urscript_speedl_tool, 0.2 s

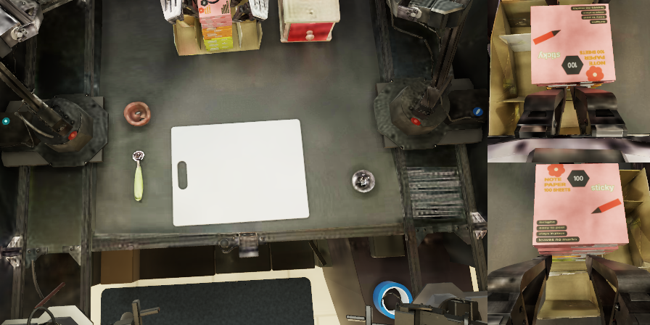R -24 873 581, -59 80 -5, -10 -1 99, 39. L -123 873 584, 54 84 4, 7 0 -100, 4. Camera 1002, 0 98 20, 100 0 0

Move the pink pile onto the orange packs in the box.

speedl(in_tool([-0.042, 0.022, -0.027, -0.03, -0.01, 0.06]), a=5) # right
rq_move(78) # right
speedl(in_tool([-0.028, -0.015, -0.042, 0.06, 0.06, -0.03]), a=5) # left
rq_move(241) # left
